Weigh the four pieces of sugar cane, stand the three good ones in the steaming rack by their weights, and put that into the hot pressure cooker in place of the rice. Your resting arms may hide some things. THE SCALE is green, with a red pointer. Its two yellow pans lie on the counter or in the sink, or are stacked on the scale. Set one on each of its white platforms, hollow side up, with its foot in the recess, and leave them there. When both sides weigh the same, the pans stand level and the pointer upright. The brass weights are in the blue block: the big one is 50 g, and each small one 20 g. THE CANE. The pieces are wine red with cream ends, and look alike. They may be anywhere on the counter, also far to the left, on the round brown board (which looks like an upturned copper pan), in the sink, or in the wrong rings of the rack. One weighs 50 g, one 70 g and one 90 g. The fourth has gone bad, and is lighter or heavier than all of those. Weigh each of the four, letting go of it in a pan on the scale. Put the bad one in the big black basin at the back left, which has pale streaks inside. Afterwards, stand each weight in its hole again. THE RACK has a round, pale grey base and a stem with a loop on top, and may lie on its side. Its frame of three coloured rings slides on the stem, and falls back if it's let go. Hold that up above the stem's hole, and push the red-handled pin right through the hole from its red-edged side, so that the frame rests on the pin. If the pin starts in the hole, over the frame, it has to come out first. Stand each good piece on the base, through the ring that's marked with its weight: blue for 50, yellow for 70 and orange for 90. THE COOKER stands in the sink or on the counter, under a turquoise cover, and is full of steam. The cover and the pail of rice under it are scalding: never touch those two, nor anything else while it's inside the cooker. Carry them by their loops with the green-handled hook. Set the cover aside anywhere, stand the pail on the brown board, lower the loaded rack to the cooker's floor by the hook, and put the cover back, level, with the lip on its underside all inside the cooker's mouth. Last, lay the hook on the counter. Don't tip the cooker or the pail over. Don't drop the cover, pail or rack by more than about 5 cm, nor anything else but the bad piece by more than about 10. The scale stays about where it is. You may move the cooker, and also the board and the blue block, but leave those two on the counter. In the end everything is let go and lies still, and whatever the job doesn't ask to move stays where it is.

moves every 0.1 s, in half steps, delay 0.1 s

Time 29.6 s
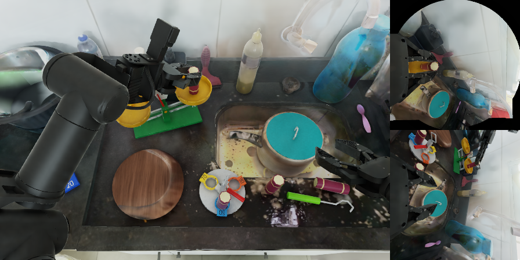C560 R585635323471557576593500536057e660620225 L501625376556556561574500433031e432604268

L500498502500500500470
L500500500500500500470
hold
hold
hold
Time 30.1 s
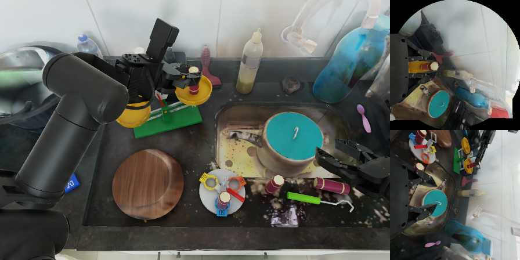C560 R585635323471557576593500536057e660620225 L501625376556556561574500432031e432604268

hold
L500482500
L500464500
L493430502500498500490
L487408503502496500490
L444418503504482499490
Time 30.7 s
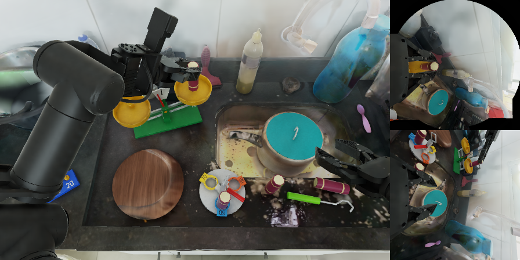C560 R585635323471557576593500536057e660620225 L501617376555557561574499433031e432601269

L405444500502472499490
L373470496500464500490
L366480495500460500490
L362486492500458500490
L362486494500458500490
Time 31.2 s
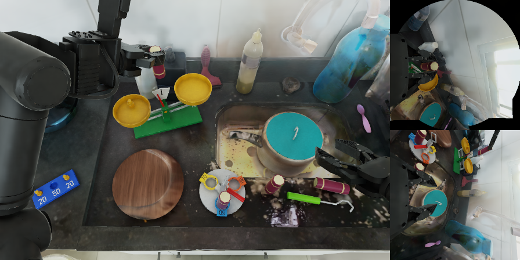C560 R585635323471557576593500536057e660620225 L473606375535556575591500458031e427599264

L360488493500458500490
L358486493500456498490e469482460
L358488491499456498490e469476460
L354492492498456501490
L362490492500456500490
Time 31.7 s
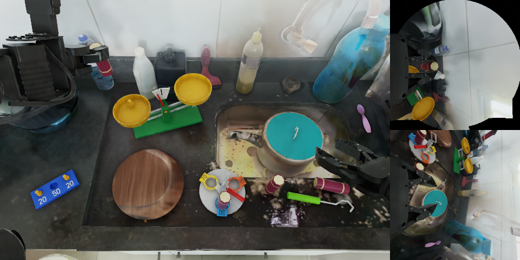C560 R585635323471557576593500536057e660620225 L437602374503556583600500496031e421597256

L362486492500456498490
L362486492499458498490
L362482494500458500490
L360480493502456500490
L362484492500458500490
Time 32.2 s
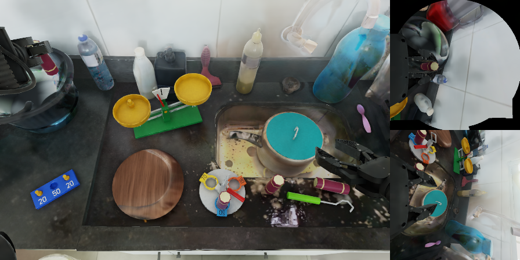C560 R585635323471557576593500536057e660620225 L400599372470556577593501536031e420594255

L380498494500464498490
L394510495500468498490
L435560497500480500490
L473596500500492498490
L491614496
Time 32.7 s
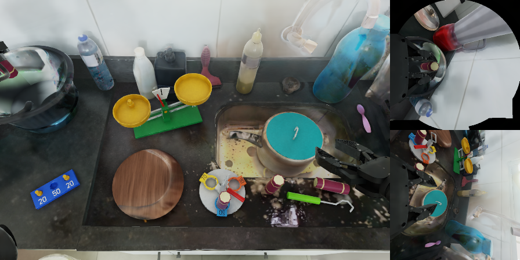C560 R585635323471557576593500536057e660620225 L375605371451555568581499559031e420593256

L495600495
L499590496
L499590496
L499572496
L501554496e508530494
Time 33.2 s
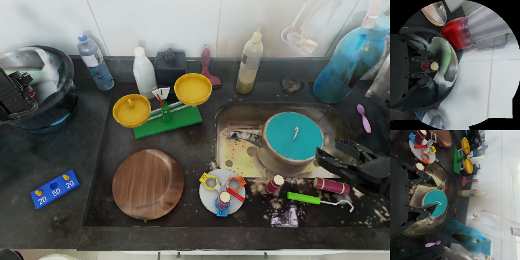C560 R585635323471557576593500536057e660620225 L374628371451556567580499560031e420603250

L502526500500500500520e508522500
L506510501500502500520
L502498500500502500517
L500498500500500500507
hold
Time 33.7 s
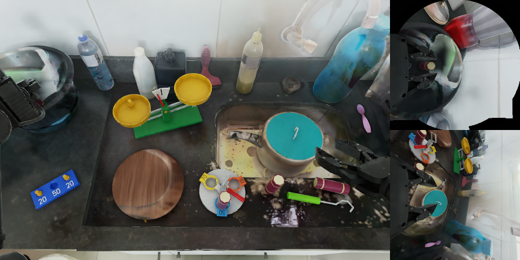C560 R585635323471557576593500536057e660620225 L374634370451556567580500559048e421606249

hold
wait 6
L500482500
L500464500
L502432484500498500500
L506410466499496498500
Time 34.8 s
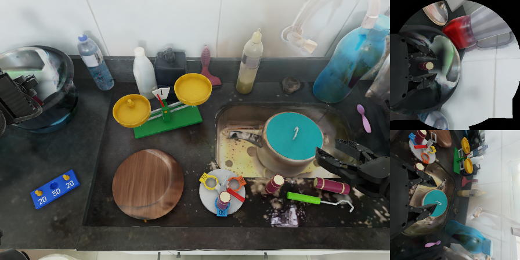C560 R585635323471557576593500536057e660620225 L374629370451557566580500560049e420605249

L515404430497494495475
L522416398494492492475
L523448378491490494482e487514450
L526472373489488493494e488520438
L530518376490490491500
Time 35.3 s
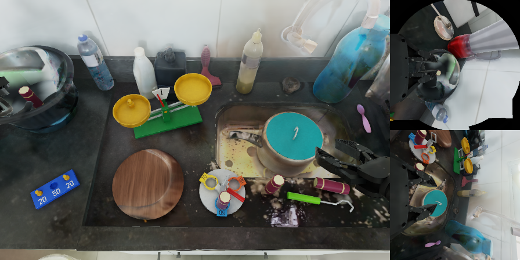C560 R585635323471557576593500536057e660620225 L380610346450564558575499566027e417603240

L523546376489490493500
L525588389490490491500e503536385
L518604399489490495500e515544395
L519624410489494493500
L518624418491494494500
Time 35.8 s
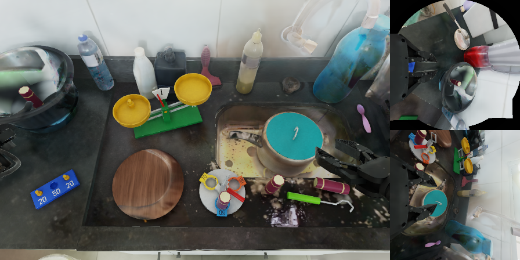C560 R585635323471557576593500536057e660620225 L386626318450572548568499573026e418613218

L518618426493494494500e542546418
L518610432493494494500e535522412
L511580445493496496500
L511554464495498497500
L504522484e504494476
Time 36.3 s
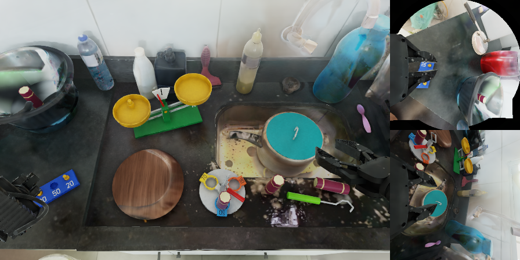C560 R585635323471557576593500536057e660620225 L389651302451576542565499576026e428624201

L503510495e495488485
hold
hold
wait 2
L500510502
L497522503
